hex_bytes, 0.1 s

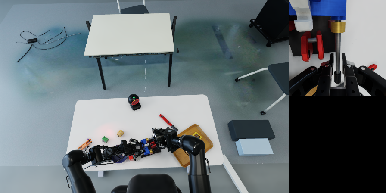R 57 1209 330, -8 97 24, -29 -26 92, 19. L -36 1186 257, 82 51 27, 30 3 -95, 39. Camera 1292, -2 87 49, 100 2 0

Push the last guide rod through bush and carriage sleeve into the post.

8018017B3800800800B5E8008008008008008009D8
